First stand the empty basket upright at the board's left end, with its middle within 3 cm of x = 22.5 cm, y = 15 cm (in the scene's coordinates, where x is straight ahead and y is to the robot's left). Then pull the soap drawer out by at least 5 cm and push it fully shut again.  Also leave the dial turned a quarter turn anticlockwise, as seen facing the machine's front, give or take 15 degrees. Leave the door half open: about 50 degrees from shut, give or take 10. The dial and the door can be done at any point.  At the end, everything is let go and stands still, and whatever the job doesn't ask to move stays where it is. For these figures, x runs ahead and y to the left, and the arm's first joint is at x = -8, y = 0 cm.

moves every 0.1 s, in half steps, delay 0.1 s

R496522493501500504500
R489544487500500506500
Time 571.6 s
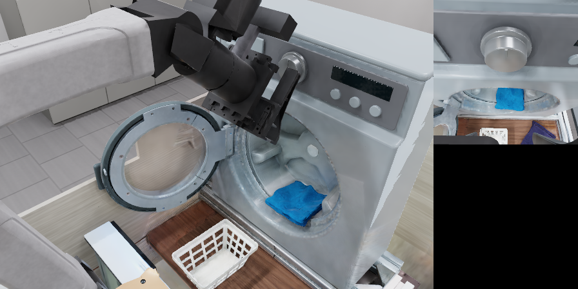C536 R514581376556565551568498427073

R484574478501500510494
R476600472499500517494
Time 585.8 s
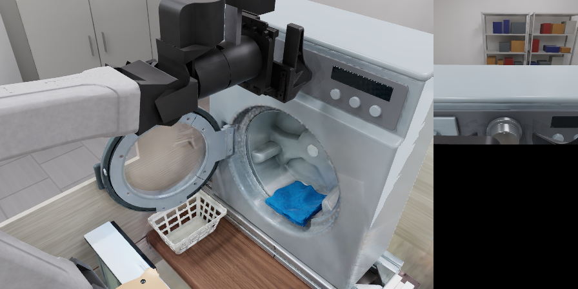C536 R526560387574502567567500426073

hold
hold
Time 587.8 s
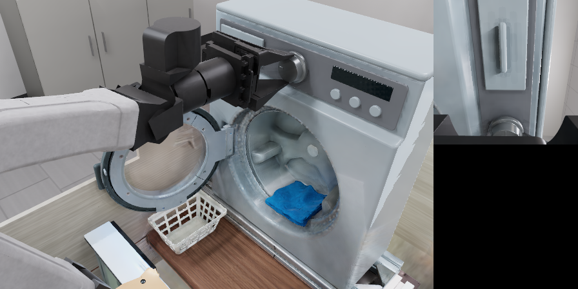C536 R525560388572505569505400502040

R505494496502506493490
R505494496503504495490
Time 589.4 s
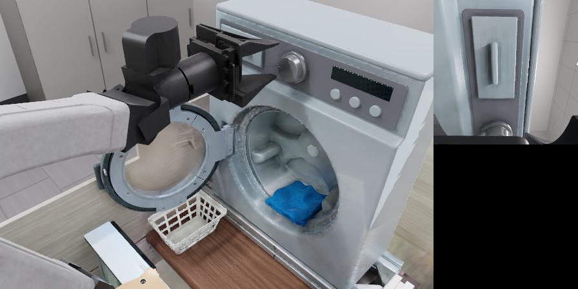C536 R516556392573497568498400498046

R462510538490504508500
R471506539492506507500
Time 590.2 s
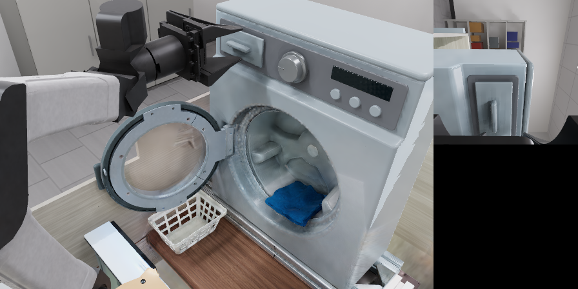C536 R507556404574498567499400499049

R497512522491498505495
R498516526491498505500
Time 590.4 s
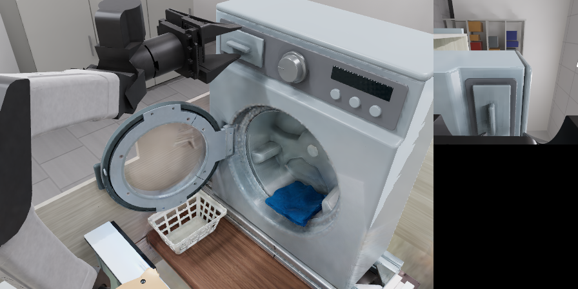C536 R507556405575498566499400498041

R497516528491496505500
R497516528491496505500
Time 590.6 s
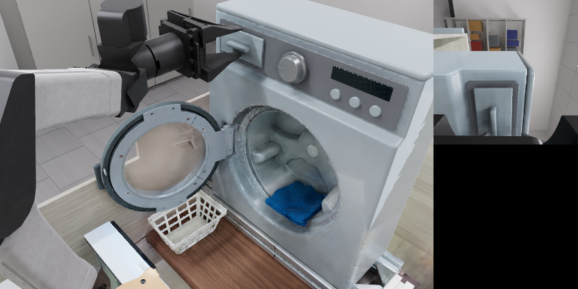C536 R507556406575498566499400499043

R496514527493496504500
R494512521493494504500
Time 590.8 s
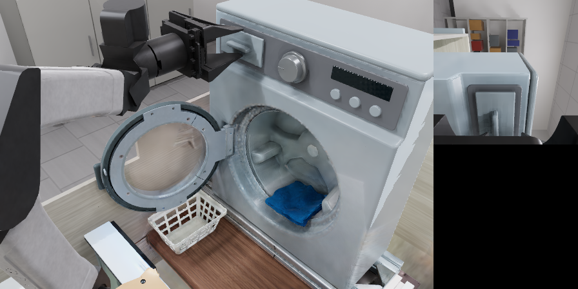C536 R508557407576499565499400499043

R493510517493494504500
R492508513493494504500
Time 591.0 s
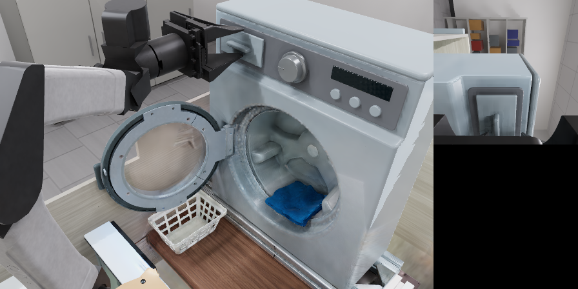C536 R508557408576498565499400499043

R492508513493494504500
R492510513491494505500
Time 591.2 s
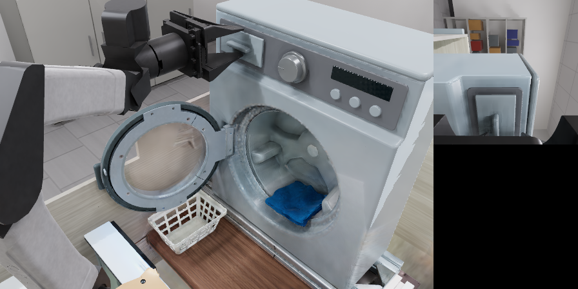C536 R508557408576498565499400499043

R492510513491494505500
R492514513491494505500
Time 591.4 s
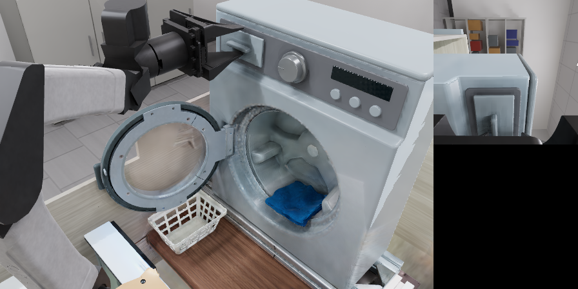C536 R508556408576497565498400498043

R493520511489496504500
R496524508489496504500
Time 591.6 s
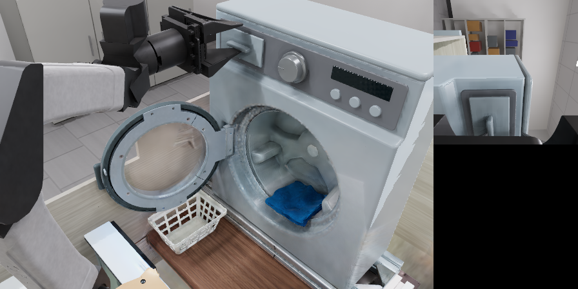C536 R508555408575498566499400498043

R498520507490498503500
R499514504495498504500
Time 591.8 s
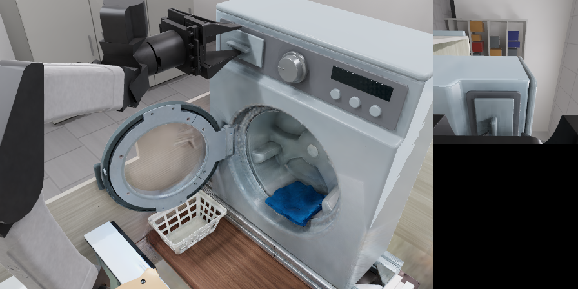C536 R507557409575500566499400501043

R499508504
hold
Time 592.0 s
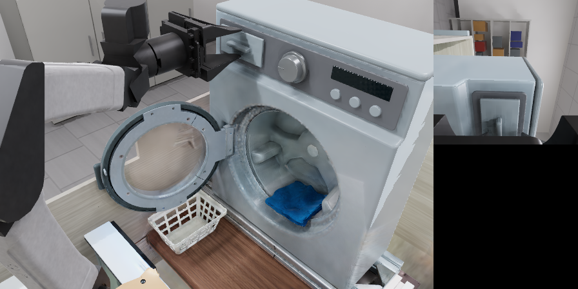C536 R507558409575502566500400503043

hold
hold
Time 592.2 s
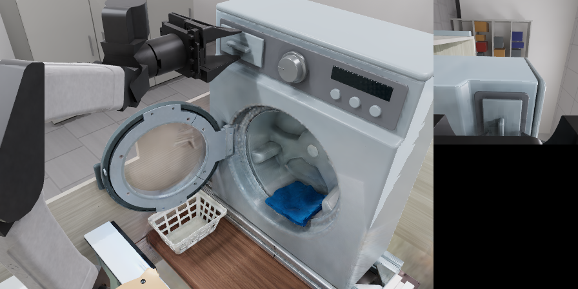C536 R507559409575503566501400503043

hold
hold
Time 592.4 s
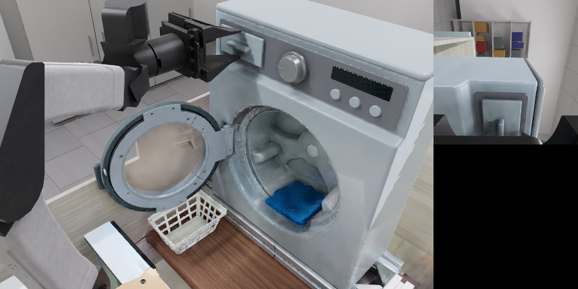C536 R507558409574502567501400503043

hold
hold
R500504500500500500460
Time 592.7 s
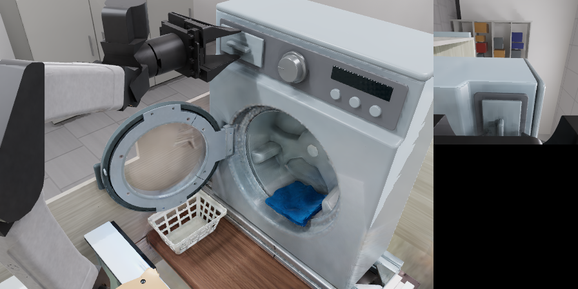C536 R507558409574502567501400503043

R500510500500500500460
R500510500500500500470
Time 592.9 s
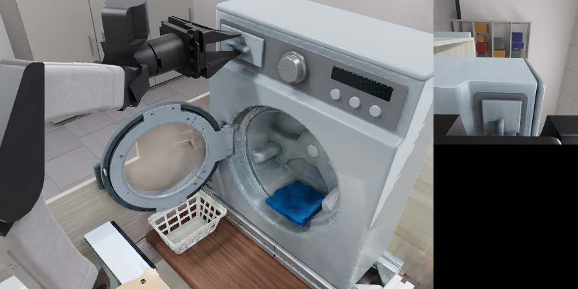C536 R507559409574504567502400503009

R500504500501500497492
R485498486503500497495
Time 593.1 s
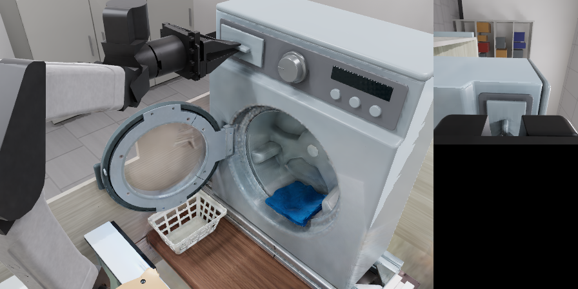C536 R507560409575504566502400504005

R470498472503500497495
R458500461503500497495
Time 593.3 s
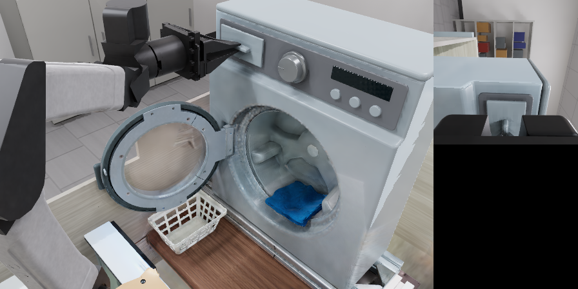C536 R507560409575504566502400503005

R452500457
R458500461
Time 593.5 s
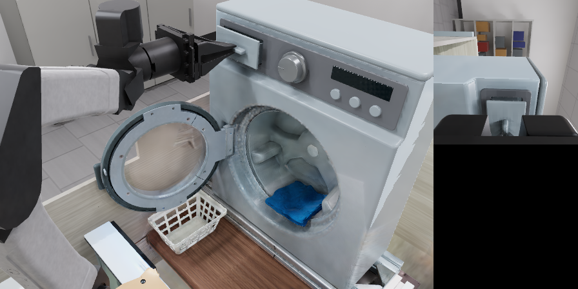C536 R504560407575503566502400503005

R464498467
R470498472
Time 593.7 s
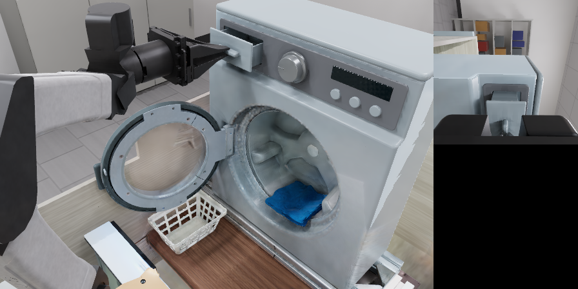C536 R501560404575503566502400502005

R472498473
R473498475
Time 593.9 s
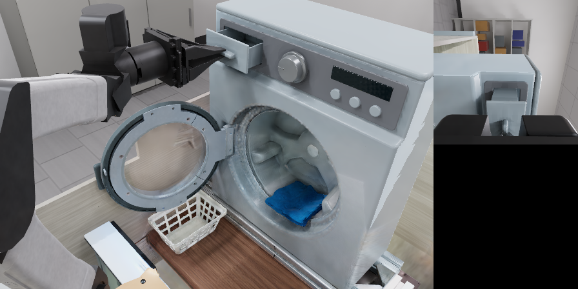C536 R500560403576503565502400502005

R474498477
R474498477
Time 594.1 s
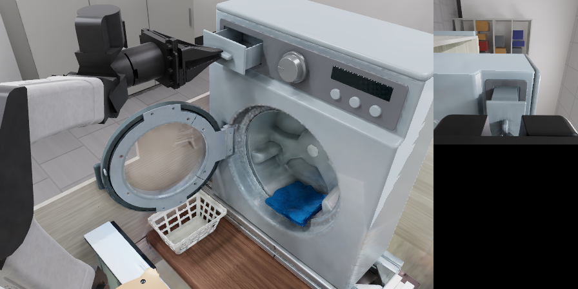C536 R499560402576503565502400502005

R476498478
R482498483
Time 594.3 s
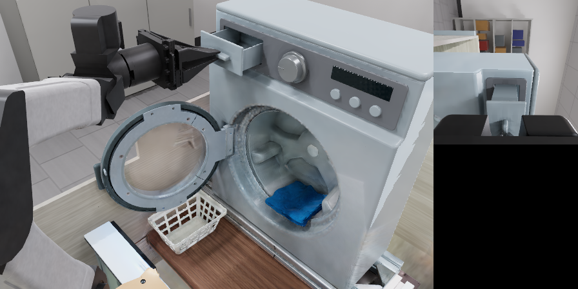C536 R498560401576503565502400502005

R485498486
R488498489
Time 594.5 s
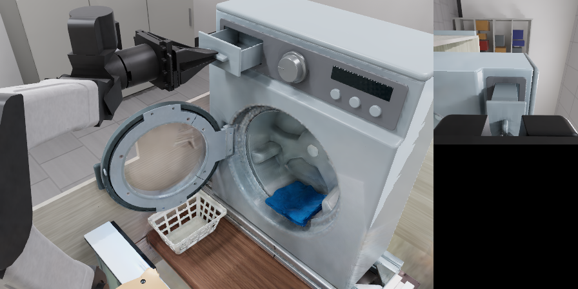C536 R497560401576503565502400502005

R488498489
R488498489
R488498489
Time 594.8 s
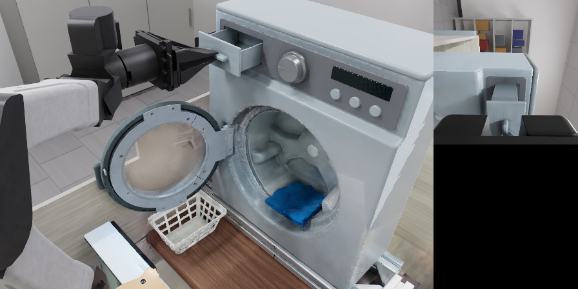C536 R497560401576503565502400502005

R491498492
R494498496
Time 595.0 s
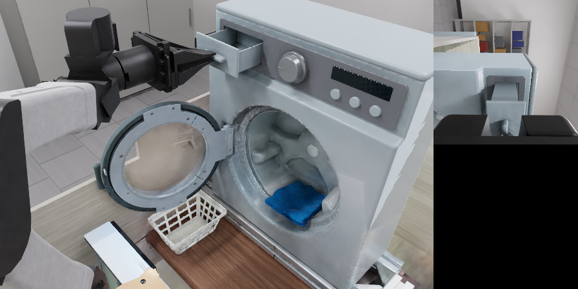C536 R496560400575503566502400502005

hold
hold
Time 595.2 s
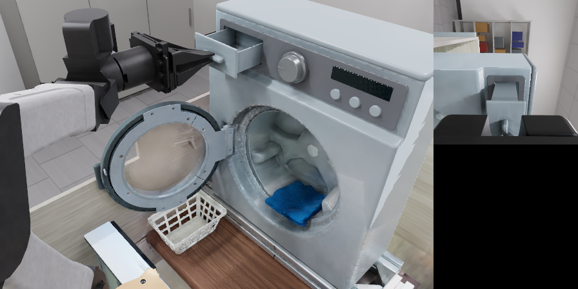C536 R496560399575503566502400502005

hold
hold
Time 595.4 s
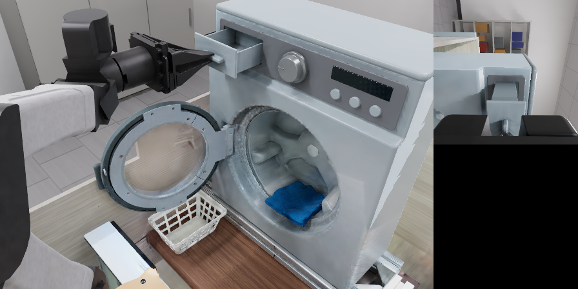C536 R496560399575502566501400502005

R518498515
R533498529
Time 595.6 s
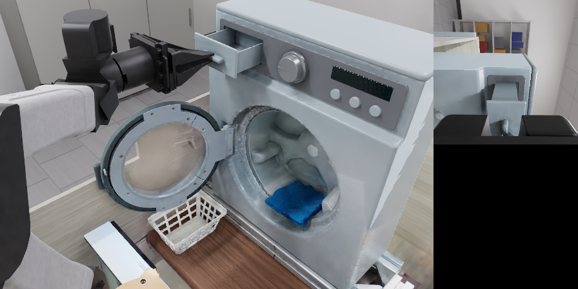C536 R496560399575502566501400502005

R545498540
R547496548
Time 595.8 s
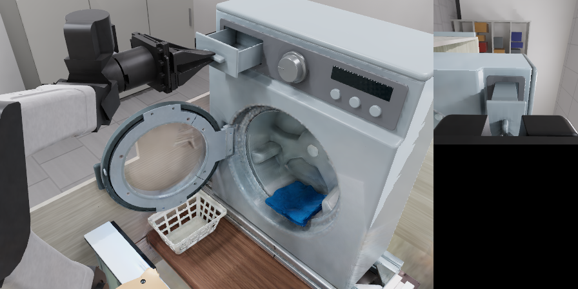C536 R497560400575502566500400502005

R542498545
R536498539
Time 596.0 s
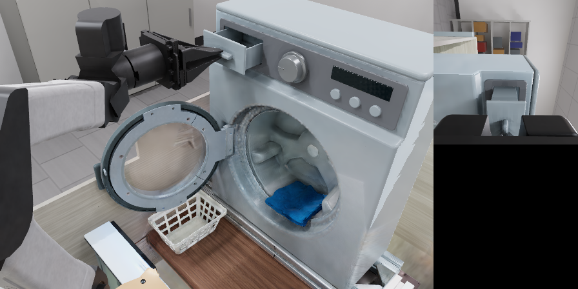C536 R500560403575501566500400502005

R529498533
R527498531
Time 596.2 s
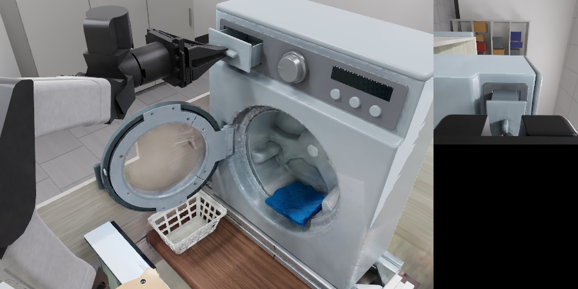C536 R502560405575501566500400502005

R526498529
R526498529
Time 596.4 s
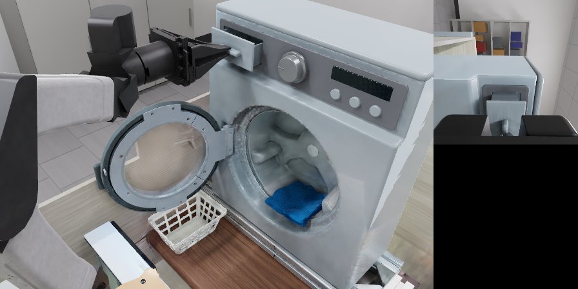C536 R503560406575501566500400502005

R526498529
R526498529
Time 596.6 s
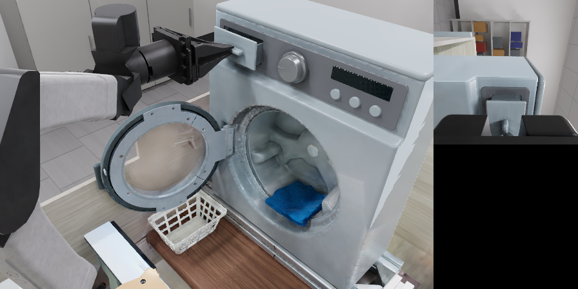C536 R504560407575501566500400502005

R521500525
R518500522
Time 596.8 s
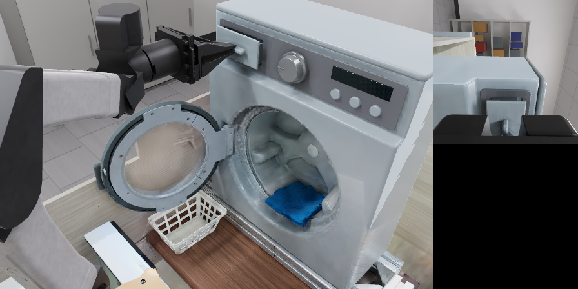C536 R505560408575501566500400502005

R514500518
R514498518
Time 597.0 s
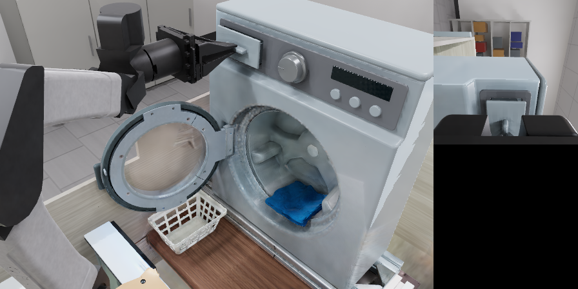C536 R506560408575501566500400502005

R514500518
R514500518
R509500514
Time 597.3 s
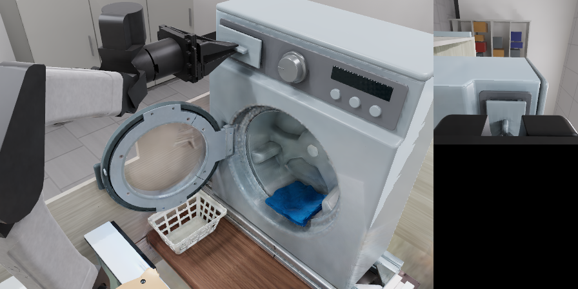C536 R507560409575502566500400502005

R503500510
R500500506
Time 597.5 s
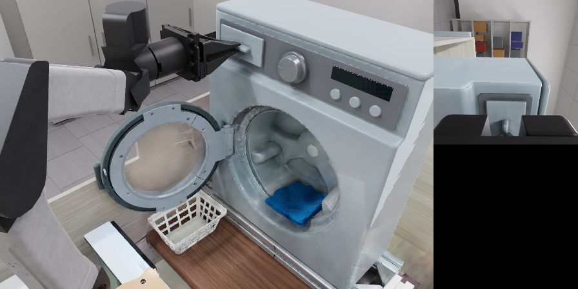C536 R507560409575502566500400502005

R500500506
R500500506500498500537
R499500504500498500537
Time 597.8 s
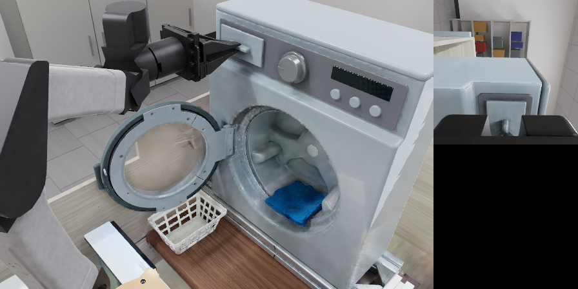C536 R507560410575502566500400502008

R498502501501500502532
R499502492501504502510
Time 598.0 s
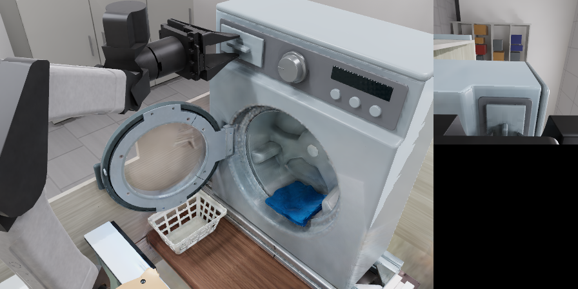C536 R507560411573502568500400503045

R483506474
R466508459501506502500
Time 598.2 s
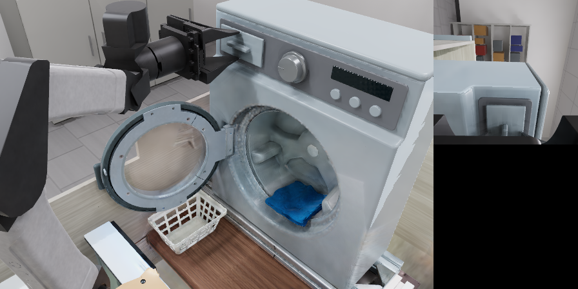C536 R506560411573502569500400503042

R445514453491506511500
R435522448483508520500
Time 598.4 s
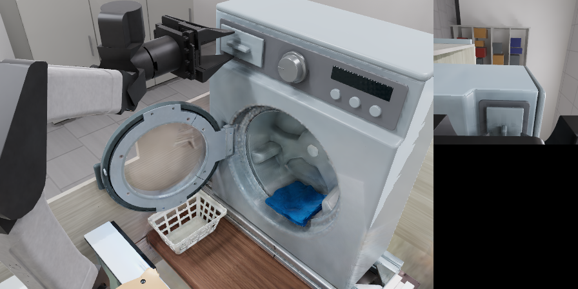C536 R503559411571501571500400502042

R440534456472514530491
R445542465464518537491
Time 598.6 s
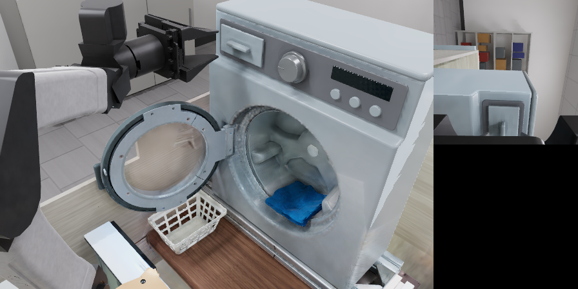C536 R494559410568508573505400507036

R448542469459520541492
R448554469455520542500
